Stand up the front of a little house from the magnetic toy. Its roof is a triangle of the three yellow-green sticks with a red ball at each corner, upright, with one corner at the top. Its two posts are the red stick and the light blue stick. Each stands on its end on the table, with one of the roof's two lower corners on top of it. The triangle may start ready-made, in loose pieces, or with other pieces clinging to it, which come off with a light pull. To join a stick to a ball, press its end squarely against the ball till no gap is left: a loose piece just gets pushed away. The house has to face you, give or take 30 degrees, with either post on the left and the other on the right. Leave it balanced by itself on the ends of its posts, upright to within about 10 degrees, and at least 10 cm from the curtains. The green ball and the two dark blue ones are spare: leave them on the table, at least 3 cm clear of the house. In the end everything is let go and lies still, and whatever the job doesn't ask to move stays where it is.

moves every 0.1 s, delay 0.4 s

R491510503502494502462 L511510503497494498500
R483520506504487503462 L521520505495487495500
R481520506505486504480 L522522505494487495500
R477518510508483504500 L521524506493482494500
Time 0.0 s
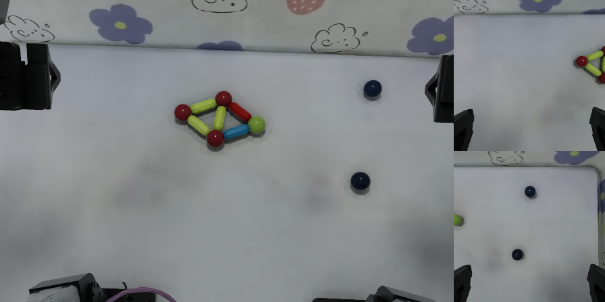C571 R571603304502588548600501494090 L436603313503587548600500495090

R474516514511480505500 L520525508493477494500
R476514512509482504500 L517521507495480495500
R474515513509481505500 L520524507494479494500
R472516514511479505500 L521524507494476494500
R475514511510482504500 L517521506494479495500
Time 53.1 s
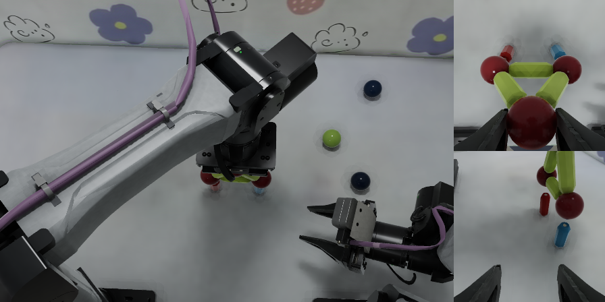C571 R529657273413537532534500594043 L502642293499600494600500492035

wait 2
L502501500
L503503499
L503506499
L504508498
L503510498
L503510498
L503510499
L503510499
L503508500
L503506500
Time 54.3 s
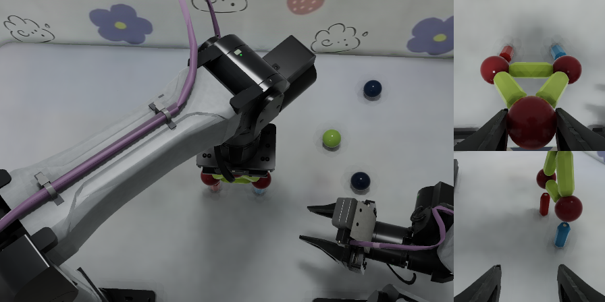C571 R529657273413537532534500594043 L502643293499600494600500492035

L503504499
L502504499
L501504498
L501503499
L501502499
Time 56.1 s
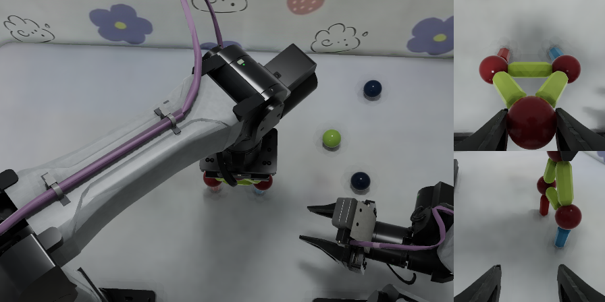C571 R529657273413537532534500594043 L503646293500600495600499493035

L498510499498500504490
L497512498497500504490
L497513498497500504490
L496514498497500505490
L500500500500500500490
hold
L500499500
hold
L498500502
L497500503
L496500503
L496501503500500501490
L496503502
L496504502499499502490
L495505501
L495506501498500502490
L495508501498500503490
L494509501498500503490
L494510500497500504490
L500500500500500500490
hold
L500499500
hold
L498500501500500500523
L498500501500500500523
L498500501500500500521
L500498502
L500497501
L500497501
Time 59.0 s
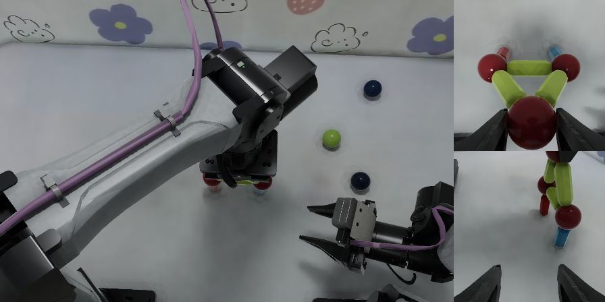C571 R529657273413537532534500594043 L503646293500600495600499493046

L501497501
L500497501
L501497501
L501497501
L500497501
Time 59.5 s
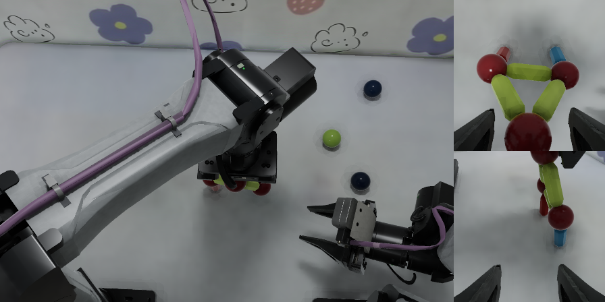C571 R529657273413537532534500594043 L502647292500600495600500493057

hold
hold
hold
hold
hold
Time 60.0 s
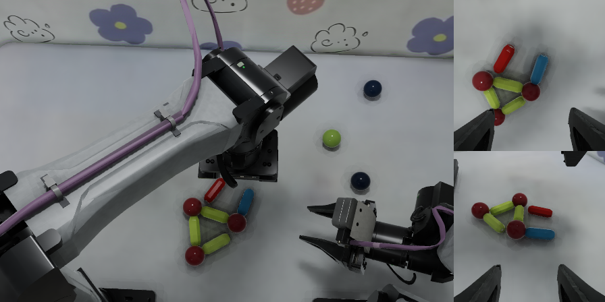C571 R529657273413537532534500594043 L503646293501600496600499492057

hold
R508498511498506497500 L497506501498505501483
R516496521495512493500 L493512501496511502483
R523495531494516490500 L490517501494515503490
R527496536492519489500 L489523500492518504500
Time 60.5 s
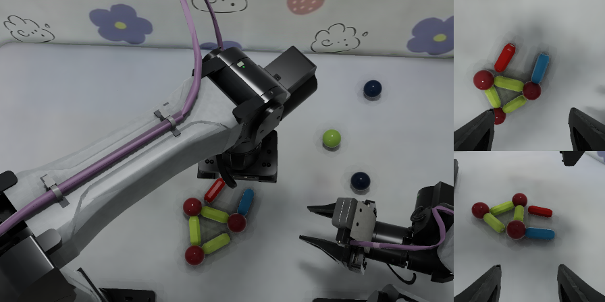C571 R529657273413537532534500594043 L503646292500600495600499492057

R529498537490521490500 L488528497491520505500
R530499537490522489500 L487531495489520506500
R531498539491522489500 L487531495489521505500
R532497540492523488500 L487530496489520505500
R524498530495517491500 L490525495491515504500
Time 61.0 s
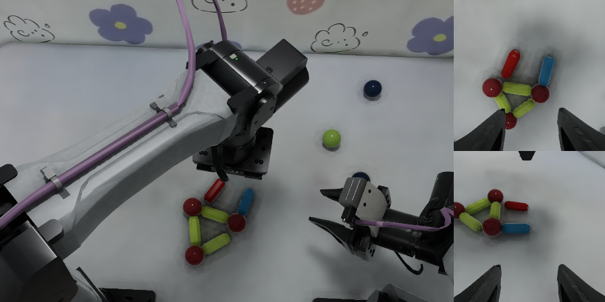C571 R535654281421546542547501588043 L500648295499600494598500479040

R523497529496516491500 L491523495492514504500
R522496528497514491500 L491522495493513503500
R522494529498514490500 L490523495493513504500
R517495524500510492500 L491521496494509504500
R516496521500509493500 L493519497494508503500
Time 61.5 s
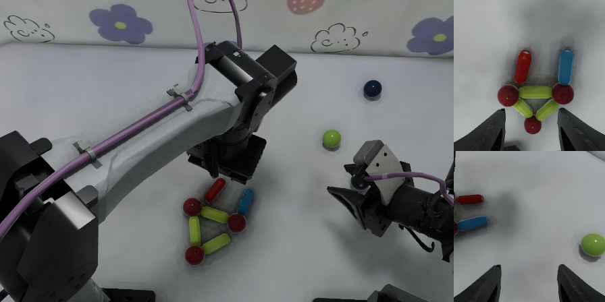C571 R544654291438559552567506574043 L497655295492599486591502458040

R514496520501508493500 L493518497495507503500
R514494520501507493500 L493518497495507503500
R513493520503506493500 L493518496495506504500
R513493519503506494500 L493518496495505504500
R511494519503506494500 L493518496495505504500
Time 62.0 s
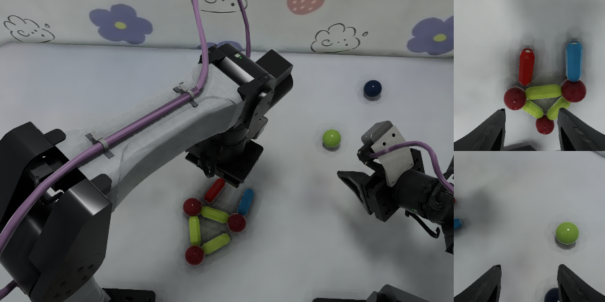C571 R549654297449567555577506564043 L495658295489598483585500447040

R511493519503506494500 L493517497496505504500
R510493518503505494500 L493517496496504504500
R509492516504503495500 L493515496497503504500
R507493514505502495500 L494514496497502504500
R505493512505501496500 L494513497497501504500
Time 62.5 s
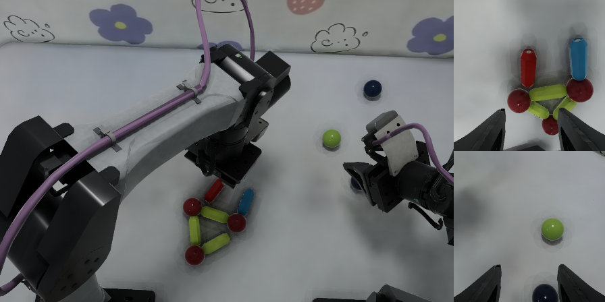C571 R552654300456571555582505558043 L494660295487597481581499441040

R505493512505500496500 L494513497497500504500
R504493512505500496500 L495513497497500504500
R504494510505500497500 L495511497498500503500
R503495507504500498500 L497507498
R502498504 L499502499
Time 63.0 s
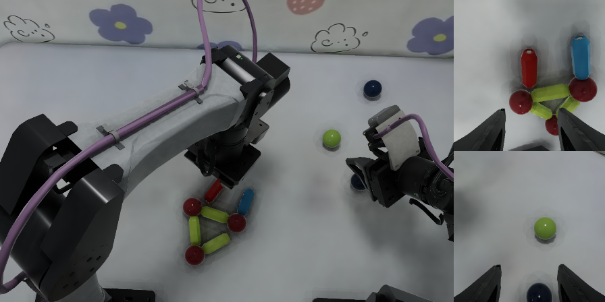C571 R554653302459572556583505555043 L494661295486597481579499439040

R501499502
hold
hold
hold
hold
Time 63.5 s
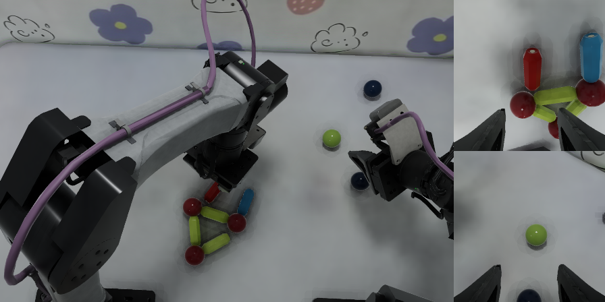C571 R555652304461571559583500555043 L492664294483596479579500439040

L500512500
L499522499
L499526500
L501526501
L503522504
L503518504
L503514504
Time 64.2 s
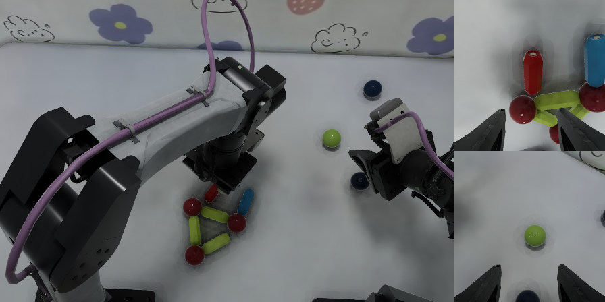C571 R555652305461571559583499555043 L492667293483596478579500439040

L502512503
L502511503
L501511502
L501511501
L500511501
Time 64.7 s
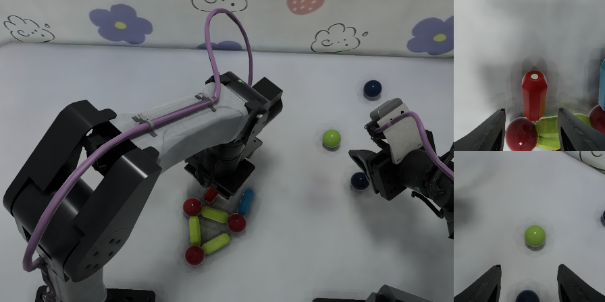C571 R555652305461571559583499555043 L492675293483596478579500439040

L500509501
L501506501
L500504501
L500502501
L500502500
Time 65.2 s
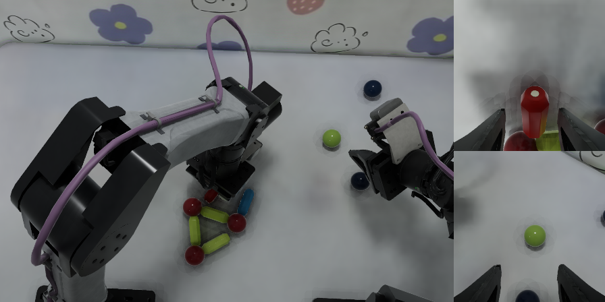C571 R555652305461571559583499555043 L492678293483596479579500439040

L500502500
hold
hold
hold
hold
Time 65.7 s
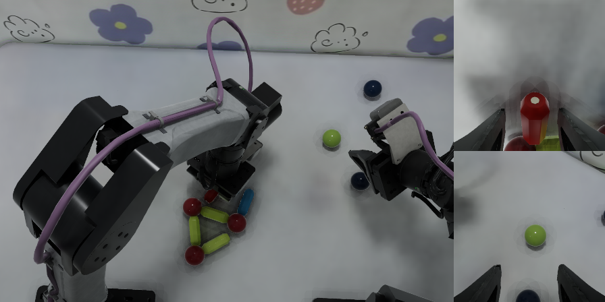C571 R555652305461571559583499555043 L492679294484596479579500439040

hold
L500500500500500500460
L500500500500500500460
L500500500500500500483
L500500500500500500483
L500500500500500500483
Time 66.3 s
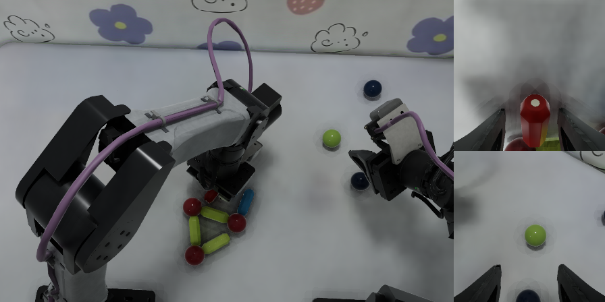C571 R555652304461571559583500555043 L492680294483596479579500439029

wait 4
R493502497495504499488 L501486502
R486503494490508499487 L501473503
R482504492487511499492 L502471505504503494490
R485505492485515498500 L503474507508506487490
R489506492484518497500 L504479507511509482490
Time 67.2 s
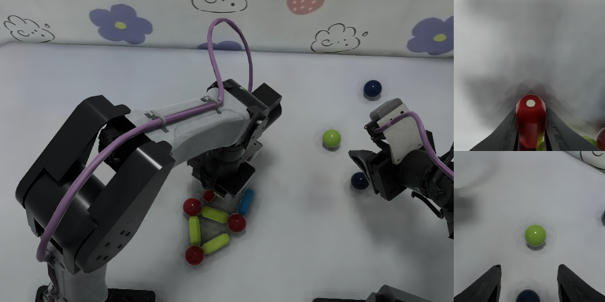C571 R554652304461571559583500555041 L492679294483596479579500439018

R489507492483520497500 L507484510513510478490
R490507491483521496500 L513489514514511475490
R491508491483521496500 L517490516515512473490
R491509491482521496500 L520489518516513472490
R491510491482521496500 L522487520517514471490
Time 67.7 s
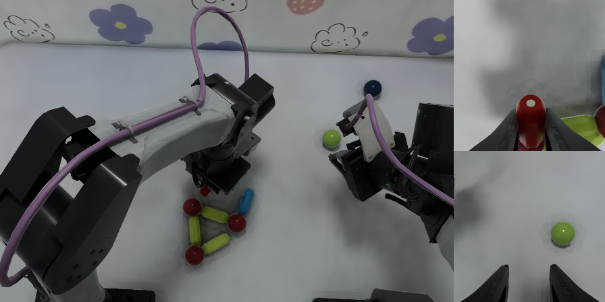C571 R544653302465579549587508549031 L491673295490598485577498436018

R491509491483520496500 L523486521518514471490
R490508491484520495500 L524485521518514470490
R490507491484520495500 L525484521518514470490
R489507490484519495500 L525482521519515470490
R490507490484519495500 L526480521520515469490
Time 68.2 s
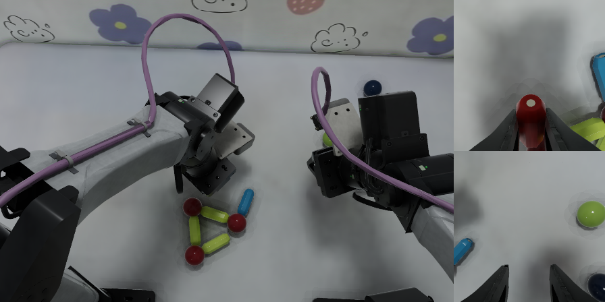C571 R536655299473589536594516531031 L491673298515599498567488427018

R490508489484519495500 L526478521521515469490
R489508489484519495500 L526476521521515469490
R488507488484518495500 L526475522522516469490
R488507488484518495500 L526473522523516468490
R488506488484517495500 L525474520523516468490
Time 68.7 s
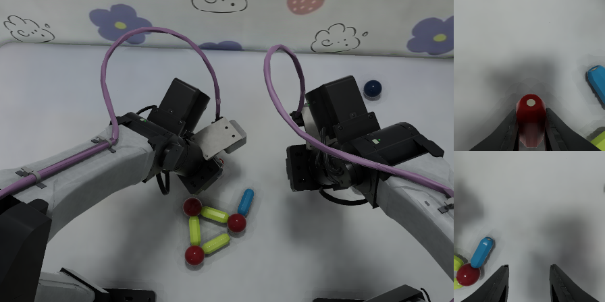C571 R528657296480596520598518510031 L493674302542591508554482418018

R487507487483517495500 L524476517522516469490
R486507485483516495500 L522476515522517470490
R485507484482516495500 L521475515523517469490
R485506483482515496500 L520474514524517469490
R485506483482515496500 L518474511524516470490
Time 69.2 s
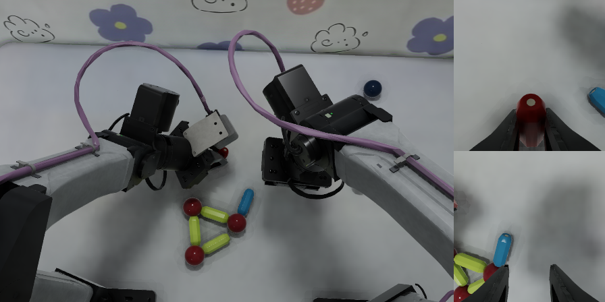C571 R519659294485599503598515487031 L497672308570570516538483409018

R487506483483514496500 L516472509524516471490
R492505484486511496500 L514471507522513476490
R495504486488509496500 L512475505517511482490
R498503487490507496500 L510479503513508488490
R498503488491506496500 L508486502510507491490
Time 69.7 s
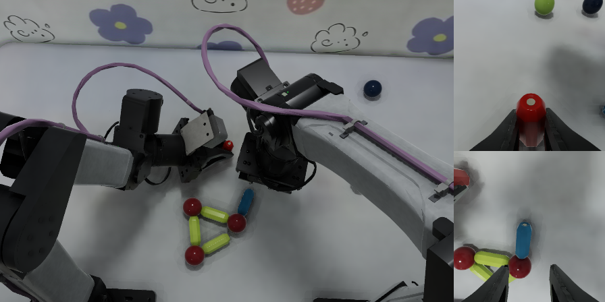C571 R511661292485598488595511470031 L501673312587547515524487404018

R499503488492505496500 L507491502508505493490
R499503489492504496500 L506493503506505494490
R499503490492504496500 L506492504506504495490
R500503490493503496500 L506491504507504495490
R503503490494502496500 L506489503507504495490
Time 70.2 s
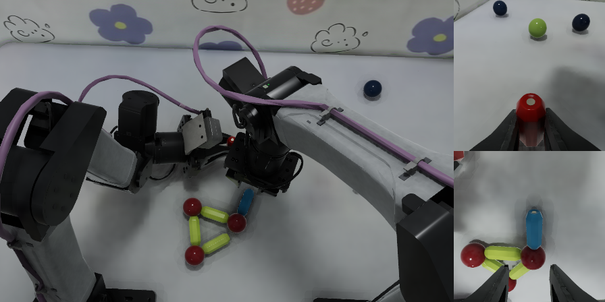C571 R507662290483596479591507459031 L503671313593533514516495401018

R505503490495501496500 L506488502506504495490
R505503491496500496500 L505488502505504495490
R505503492497500496500 L505488502505504495490
R506503493497500495500 L505488501505504496490
R505503494497500496500 L505488501504504496490
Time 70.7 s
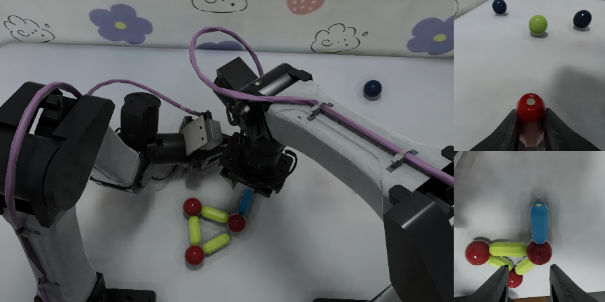C571 R505662289482595475589505455031 L503673314594532514516497401018

R505503496498500497500 L504489501504503496490
R503501498 L504491501503502497490
R502500499 L502494500502501498490
L501497499
hold
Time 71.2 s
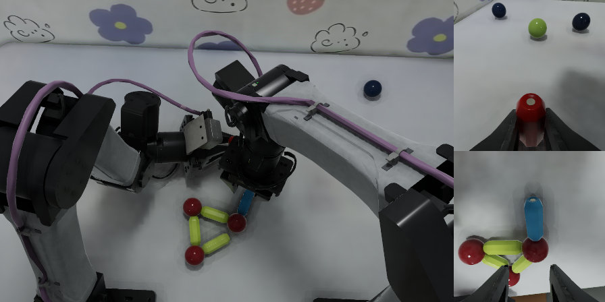C571 R506662287484595472589502455031 L504672314594530513514498401018

hold
hold
hold
R502511500497497501500
R502522500493495503500
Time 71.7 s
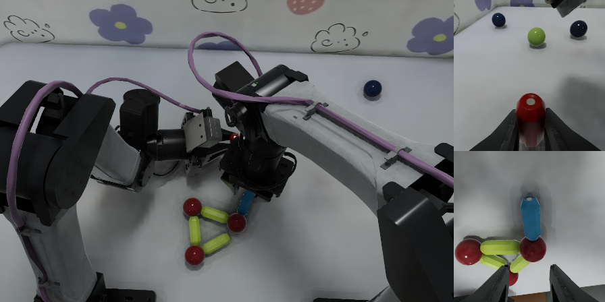C571 R506663287484594471589501455031 L504670315595527512513500401018

R502522500494496503500
R501525501493495504500
R499521502494495506500
R498519503494495506500
R497518503496497506500
R496515504499498505500
R496513504500499505500
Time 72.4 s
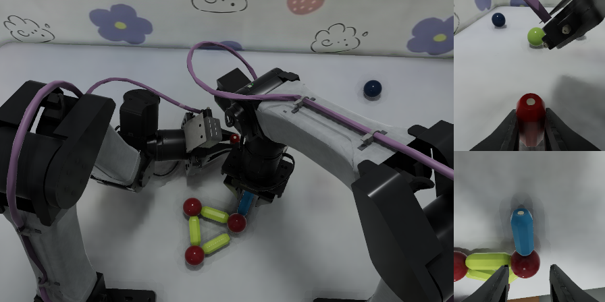C571 R507669286487593464591497459031 L504670314595527512513500401018

R497511502499500504500
R498511500498500503500
R498512500498500503500
R499513500499500503500
R499514500499500503500
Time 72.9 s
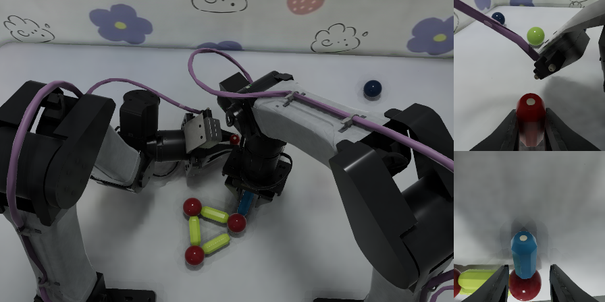C571 R507674287486591461593498462031 L504670314595528512513500401018

R499511500499501503500
R498508501499501503500
R498506501498501503500
R499505500498501503500
R499504500498501503500
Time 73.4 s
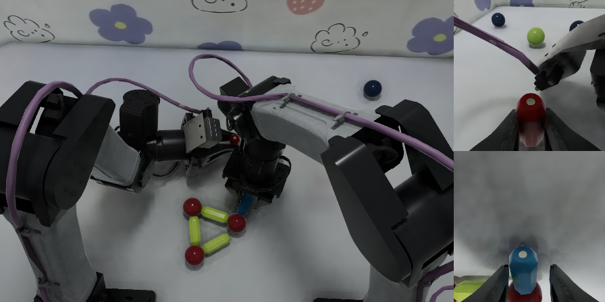C571 R507678286486591461593498462031 L504670314595527512513500401018

R499503500499500503500
R499503500
R500503499
R500502499
hold
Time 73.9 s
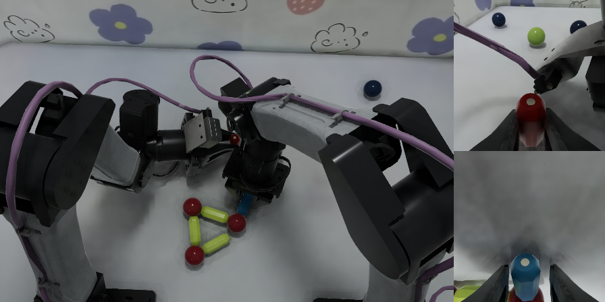C571 R507679287485591461592499462031 L504670314595528512513500401018

hold
hold
hold
R500501499500500500469
R500501499500500500469
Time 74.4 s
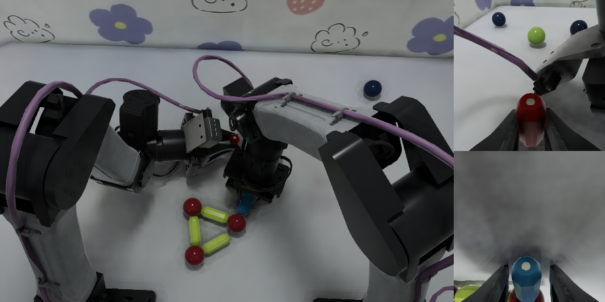C571 R507679287483590460592500462031 L504670314595528512513500401018

R499501501500500500482
R499501501500500500482
R499501501500500500482
hold
hold
hold
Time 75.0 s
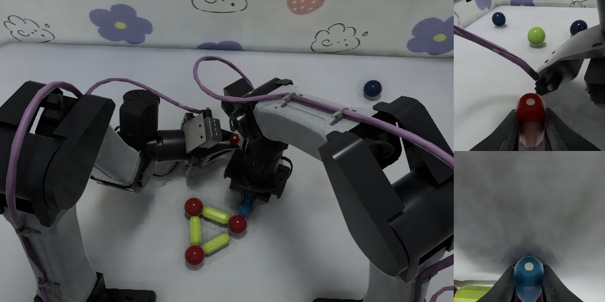C571 R507679286483590460592500462018 L504670314595528512513500401018

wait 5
R499499503508500497490
R500497504515500494490
R501494507521500492490
R501492509525500490490
R502490512527501489490
R503488514529502489490
R503488513529503489490 L501499502
R503488513530504489490 L501499502
R502487514530504490490 L501499502
R502487514531505490490 L501499502
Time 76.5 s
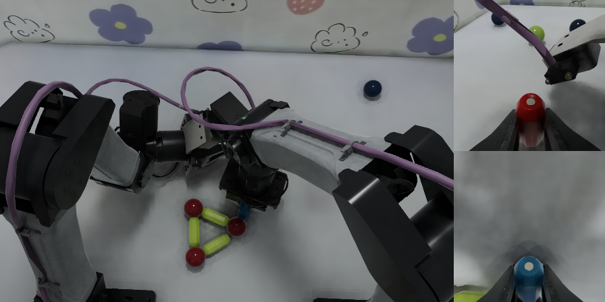C571 R507679286492597479593500464018 L504671314595528512513499401018

R502487515531505491490 L501499502
R502487515532505491490 L501499502
R502489514530505492490
R503490514528506493490
R504492513525506495490
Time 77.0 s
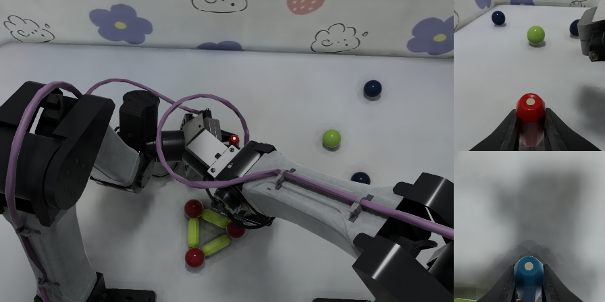C571 R507677285505600508594498466018 L504670314595528512513499401018

R504494513524506495490
R504495513521506497490
R504496512517506497490
R504497511512505498490
R504497509509504499490
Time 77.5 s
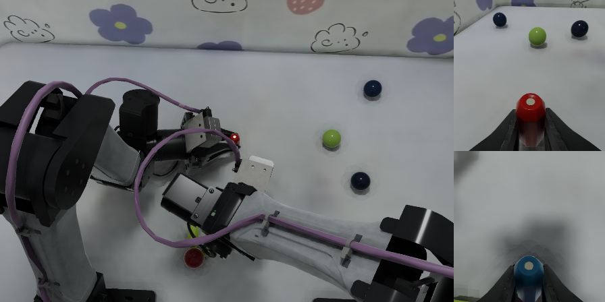C571 R506676285515593534594497467018 L504670315595528513513500401018

R504498507507504499490
R504498506505503500490
R505498505505503499490
R504498504504502499490
R504498503503502499490
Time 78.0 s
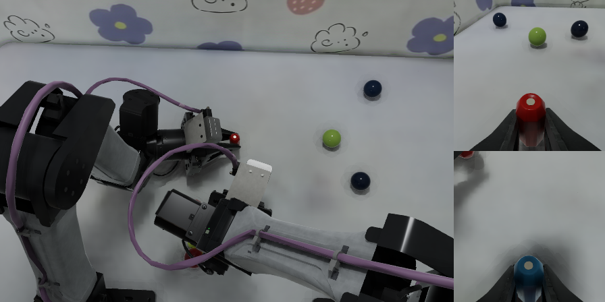C571 R506675286518587545594499465018 L504670315595528513513500401018

R504499503
R506496506
R507494508
R506495508
R505494509
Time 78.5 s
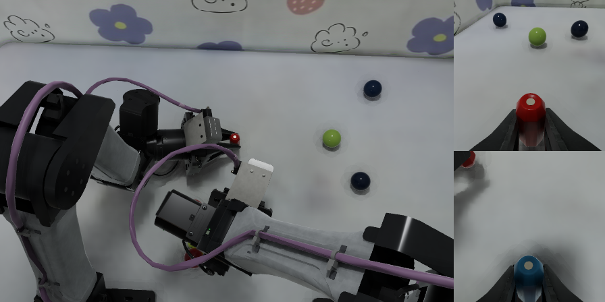C571 R506675288518586548593501463018 L504670315595528513513500401018

R503494509
R503494510
R501493511
R501493511
R500493511
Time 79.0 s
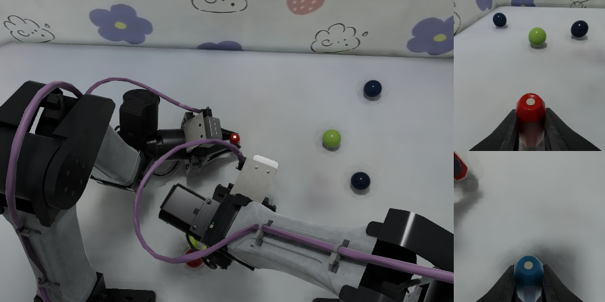C571 R508675290520585548592500461018 L504670315595528513513500401018

R497493508
R495493505
R495493503
R494493503
R495493503
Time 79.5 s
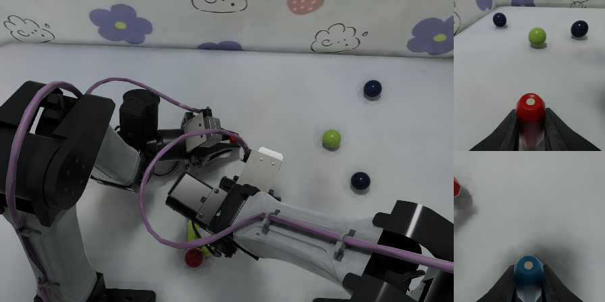C571 R511675293522585548592499460018 L504670315595528513513500401018

R495493503
R495493503
R495493503
R495494503
R495495502
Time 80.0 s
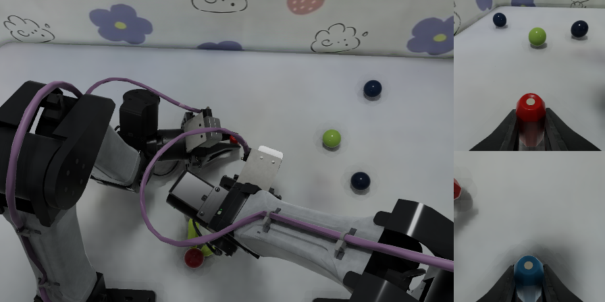C571 R511675293522585548592498461018 L504670315595528513513500401018

R496497502
R496498502
R498498501
hold
hold
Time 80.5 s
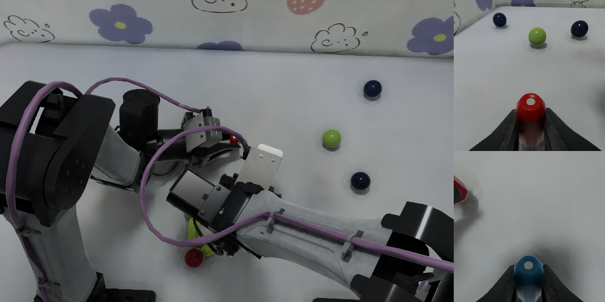C571 R510674294521585549593499462018 L504670315595528513513500401018

hold
hold
hold
R501488501
R502476502
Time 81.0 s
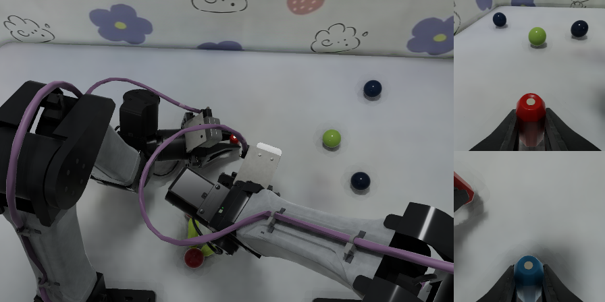C571 R509673294519585549593501462018 L504670315595528513513500401018

R506476507506499498490
R512483510512498495490
R520495514517497490490
R525501518522496488490
R523499522525496488490
R519494527528496490490
R516490530529496492490
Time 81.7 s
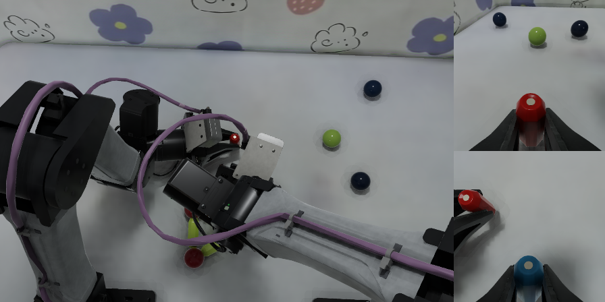C571 R510666297518581555593505463018 L504670315595528513513500401018

R516489531530496492490
R515489530530496492490
R513488529531496493490
R510490526529497493490
R508489523528497495490
